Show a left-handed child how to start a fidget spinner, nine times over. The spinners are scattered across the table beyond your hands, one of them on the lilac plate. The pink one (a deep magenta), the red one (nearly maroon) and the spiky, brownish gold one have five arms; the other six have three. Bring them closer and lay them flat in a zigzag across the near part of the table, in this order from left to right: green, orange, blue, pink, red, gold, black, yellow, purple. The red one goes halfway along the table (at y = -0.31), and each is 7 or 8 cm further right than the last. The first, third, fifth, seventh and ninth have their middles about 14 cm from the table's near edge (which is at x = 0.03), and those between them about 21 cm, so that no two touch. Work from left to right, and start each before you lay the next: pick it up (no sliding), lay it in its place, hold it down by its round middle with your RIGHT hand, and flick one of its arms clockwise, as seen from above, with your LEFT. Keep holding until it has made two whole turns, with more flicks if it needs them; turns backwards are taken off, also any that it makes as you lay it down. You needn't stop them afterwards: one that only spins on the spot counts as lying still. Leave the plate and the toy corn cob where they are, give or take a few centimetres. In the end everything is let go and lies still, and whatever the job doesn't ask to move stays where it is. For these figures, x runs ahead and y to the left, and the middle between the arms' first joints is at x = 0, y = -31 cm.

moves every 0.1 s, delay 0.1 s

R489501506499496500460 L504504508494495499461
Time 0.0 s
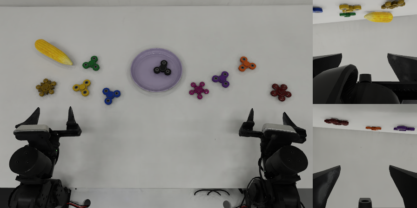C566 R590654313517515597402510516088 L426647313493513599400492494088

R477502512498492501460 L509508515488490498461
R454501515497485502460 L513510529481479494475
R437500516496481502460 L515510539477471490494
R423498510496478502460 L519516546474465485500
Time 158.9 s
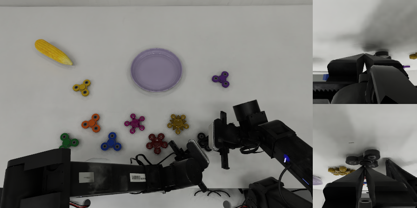C566 R540674292435576506492501400000 L540674282563566541444501583000

R502504499
R502504499
R503504499
R503504500
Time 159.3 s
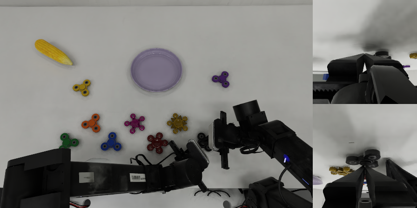C566 R540674292435576506492501400000 L540674282563566541444501583000

R503504499
R503504499
R503503499
R502504499
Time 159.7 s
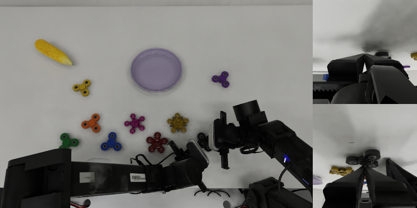C566 R540674292435576506492501400000 L540674282563566541444501583000

R503504499
R502503499
R502503499
R502503499
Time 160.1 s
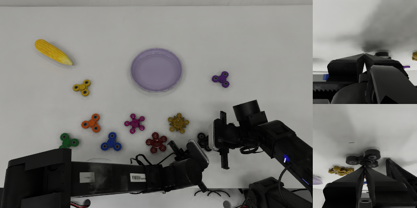C566 R540674292435576506492501400000 L540675282563566541444501583000

R502503499
R502503499
R502503499
R502503499 L479500524
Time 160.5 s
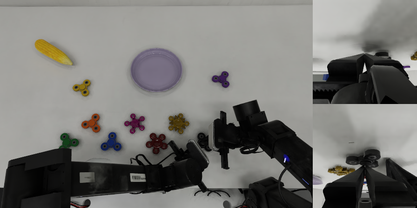C566 R540674292435576506492501400000 L540675282563566541444501583000

R502503499 L458500548
R502503499 L457484541
R502503499 L469469516
R502503499 L486476498500504501500
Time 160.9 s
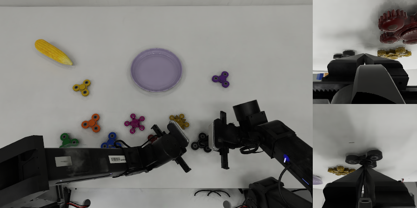C566 R540674292435576506492501400000 L526671295562566543442502582000

R503503499 L494492498
R503503499 L497503498499502502500
R502503499
R502503499
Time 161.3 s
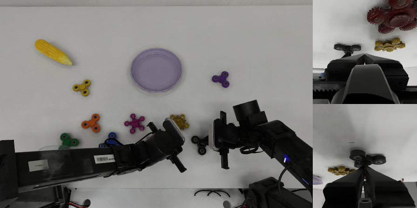C566 R540674292435576506492501400000 L524667294563566541444502583000

R502503499
R502503499
R502503499
R502503499
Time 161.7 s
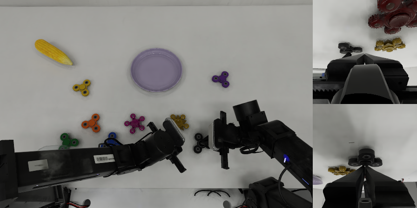C566 R540674292435576506492501400000 L524667294563566540445502583000

R502503499
R502503499
R502503499
R503503499
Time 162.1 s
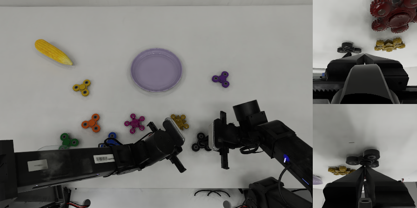C566 R540674292435576506492501400000 L524667294563566540445502583000

R503503499
R502503499
R502503499
R502503499
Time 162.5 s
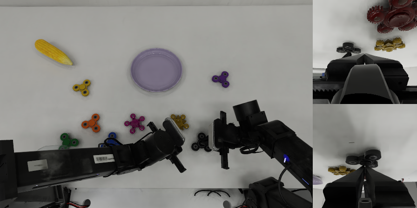C566 R540674292435576506492501400000 L524667294563566540445502583000

R502503499
R502503499
R502503499
R503503499
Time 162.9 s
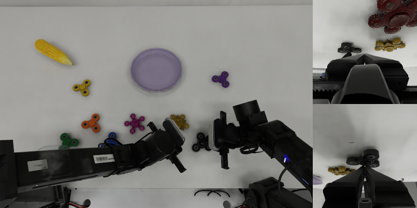C566 R540674292435576506492501400000 L524667294563566540445502583000

R503503499
R502503499
R502503499
R502503499
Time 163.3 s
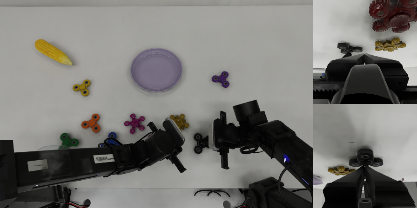C566 R540674292435576506492501400000 L524667294563566540445502583000

R502503499
R502503499
R503503499
R503503499
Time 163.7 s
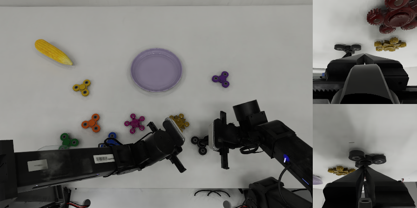C566 R540674292435576506492501400000 L524667294563566540445502583000

R502503499
R502503499
R502503499
R502503499
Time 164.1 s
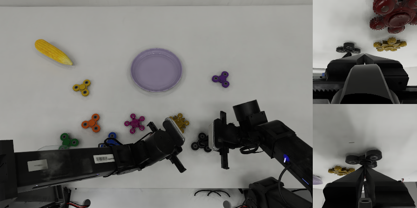C566 R540674292435576506492501400000 L524667294563566540445502583000

R502503499
R503503499
R503503499
R502503499
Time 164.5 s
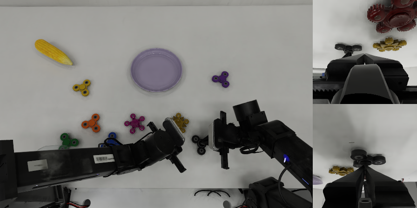C566 R540674292435576506492501400000 L524667294563566540445502583000

R502503499
R502503499
R502503499
R503503499
R503503499
R502503499
R502503499
R502503499
R502503499
R503503499
R503503499
R502503499
R502503499
R502503499
R503503499
R499492503 L492495504499495501540
R494481508 L483490509499489502540
R499477509498509495500 L461492521497476504538
R505477507498516493500 L445496529496466505518
R515486506494528487500 L432501535494459505506
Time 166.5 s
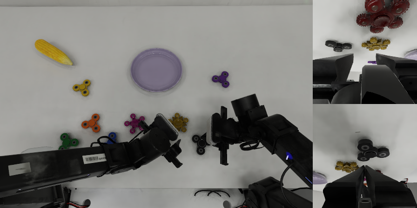C566 R540669295441580509486501401000 L515664298553569549431502572045

R520492509492537483500 L428503535493457505500
R523496511489542481500 L426503536492456504500
R524496512487544482500 L427501535492456503500
R525497511484544484500 L428499535492456501500
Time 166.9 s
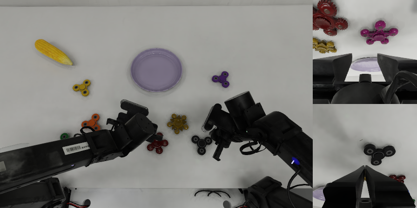C566 R548667297468593520446500416000 L489665311518577562404501527048

R526497510483544486500 L427499534492457501500
R526497508481544489500 L430500532492459500500
R526497506479544491500 L433501530493461500500
R525496505478543495500 L450502521495470499500
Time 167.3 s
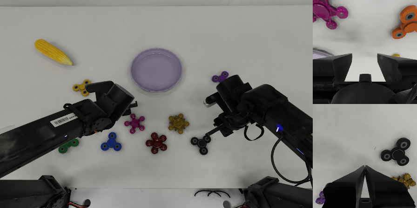C566 R558666301495600506410499457000 L463664324486583554404501473048

R524496504477543497500 L466503514496479499500
R522495505476542501500 L484502506498490500500
R520495506476542504500 L494500502499496500500
R518495505478540507500
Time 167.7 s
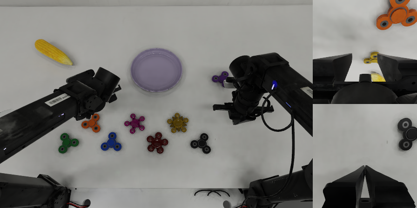C566 R568665304496598478401499511000 L451665329475585546413501451048

R517495505480538509500
R512495503485528508500
R507495502489520507500
R500496501494510505500
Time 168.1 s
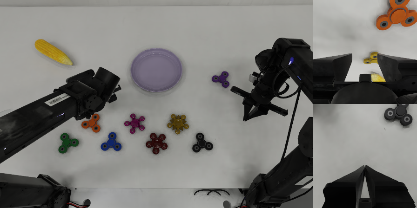C566 R574665306476590463414499551000 L451665329475586545413501451048

R498496500498505503500
R497496499
R497496499
R497497499
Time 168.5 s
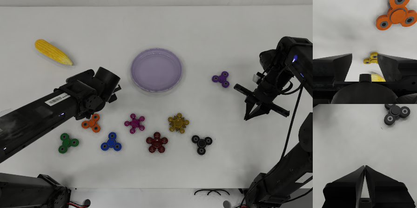C566 R575664307472588462417498556000 L451665329475586545413501451048

R497497499
R498498500
R499498500
hold
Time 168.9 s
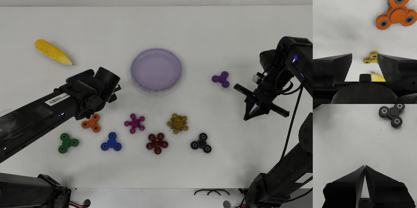C566 R574664306471588462418498557000 L451665329474585545413500450048

hold
hold
hold
hold
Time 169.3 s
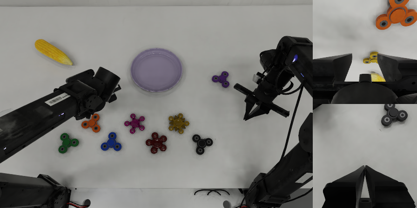C566 R574664306471588462418498557000 L451665329474585545413500450048

hold
hold
hold
L492502506499500500500
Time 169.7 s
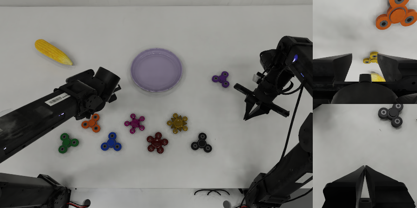C566 R574664306471588462418498557000 L451665329474585545413500450048

L484504512497500499500
L472509523495501497500
L466512530494502495500
L473517526495503496500
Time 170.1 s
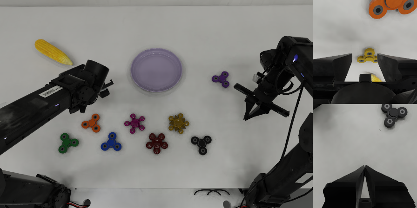C566 R574663306471588462418498557000 L440668336475588540415499448048

L484520518496504496500
L496518509498503497500
L501513505
L504507502
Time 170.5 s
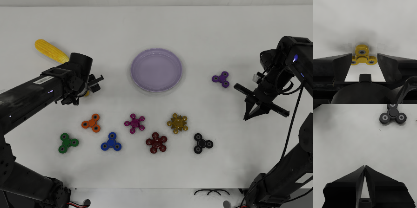C566 R574663306471588462418498557000 L435673340477590537414499448048

L503504500
L503502500
L503502500
L502502500
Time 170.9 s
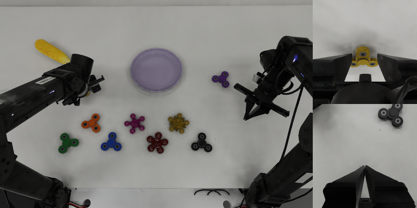C566 R574663306471588462418498557000 L435674341477590537414500449048

L502502500
L502501500
hold
hold
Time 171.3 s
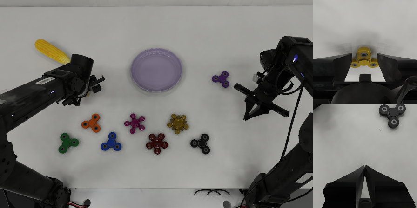C566 R574663306471588462418498557000 L436675341479590537414500449048

hold
hold
hold
hold
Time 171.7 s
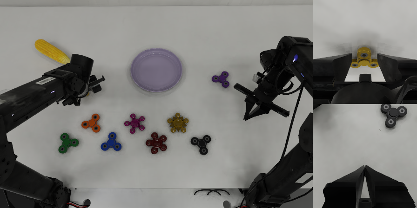C566 R574663306471588462418498557000 L436675341479590537414501450048

hold
hold
hold
L500500500500500500463
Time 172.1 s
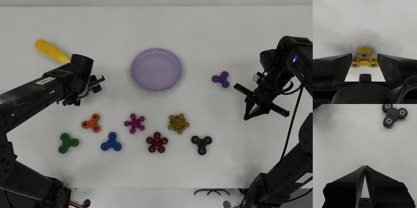C566 R574663306471588462418498557000 L436675341479590537414501450048

L500500500500500500463
L500500500500500500476
L500500500500500500485
L500500500500500500485
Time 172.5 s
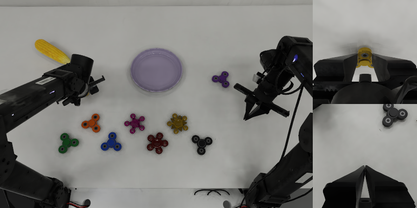C566 R574663306471588462418498557000 L436675341479590537414501450027

L500500500500500500485
L500488500
L501476499
L519465494500508500490
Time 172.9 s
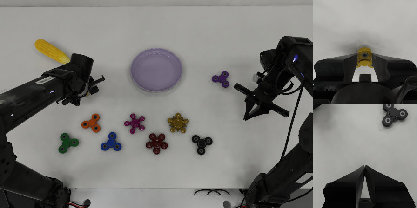C566 R574663306471588462418498557000 L436671340479591537414500450027

L538463488500516500490
L558476481499524500490
L566490479499527501490
L571498478500529501490
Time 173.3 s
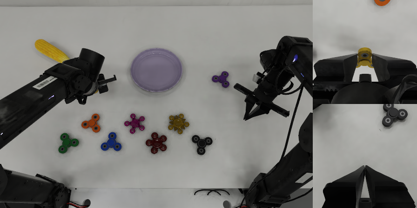C566 R574663306471588462418498557000 L456662335490591541403500475027

L571497479501528500490
L572497481501528499490
L572497481501529499490
L572497481501529499490
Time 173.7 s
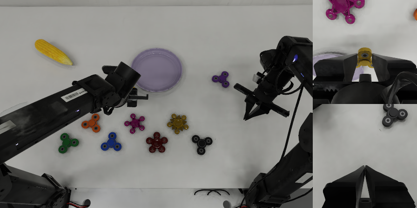C566 R574663306471588462418498557000 L479662328504591542400500508027

L573497481501529499490
L573496481501529499490
L572497480501529500490
L572497479500530500490
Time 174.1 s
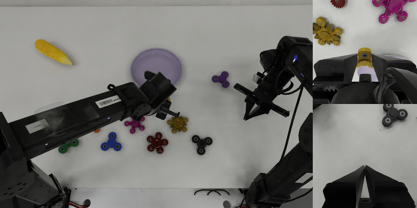C566 R574663306471588462418498557000 L507662321520591537411501545027

L572498478500530500490
L571498478500530500490
L571499477500530500490
L566508478500528500490
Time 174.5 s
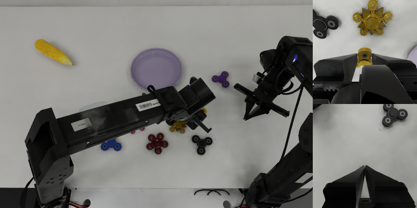C566 R574663306471588462418498557000 L536662313533590527434501575027

L560517479500527501490
L537526487499517501490
L516530494499508501490
L505522500
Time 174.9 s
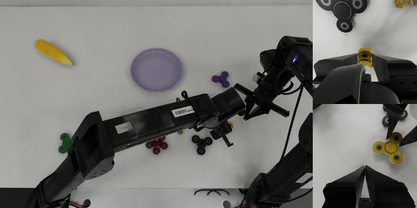C566 R574663306471588462418498557000 L554669307538591516457502590027

L504516502
L503507501
L502503501
L502501501
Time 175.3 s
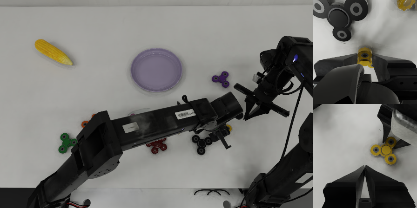C566 R574663306471588462418498557000 L555674307538591516458502591027

hold
hold
hold
hold
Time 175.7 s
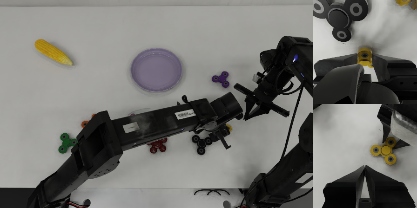C566 R574663306471588462418498557000 L555675307538591516458502591027

hold
hold
R489502500 L500499500500500499516
R479503501 L500499500500500500516
